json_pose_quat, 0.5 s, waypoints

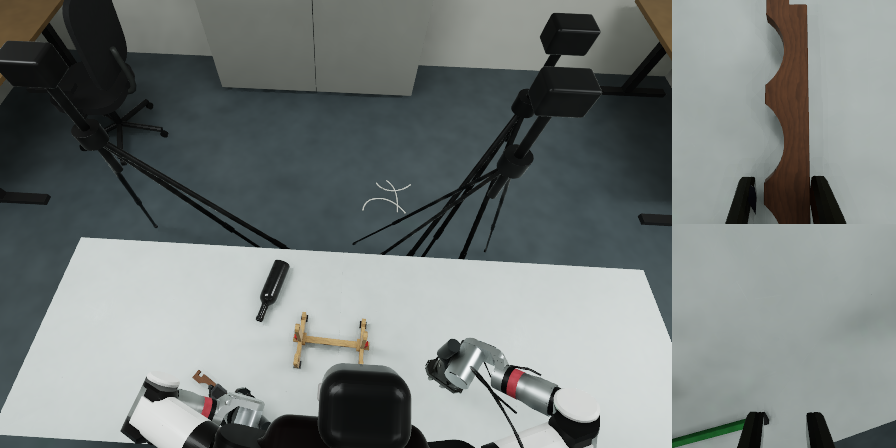R 236 -298 133, 8 -4 -100, -49 -87 0, 28. L 130 372 52, 32 56 -77, 87 -49 1, 31. Camera 72 29 1395, 50 2 -87, 7 -100 1
{"right": {"position": [0.236, -0.298, 0.133], "rotation": [0.010, 0.966, -0.253, 0.043], "gripper": 0.028}, "left": {"position": [0.130, 0.372, 0.052], "rotation": [0.168, -0.810, -0.478, -0.297], "gripper": 0.031}}

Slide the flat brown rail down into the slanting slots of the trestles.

{"right": {"position": [0.292, -0.238, 0.206], "rotation": [0.001, 0.997, -0.071, 0.043]}, "left": {"position": [0.062, 0.311, 0.091], "rotation": [0.070, -0.875, -0.245, -0.410], "gripper": 0.000}}
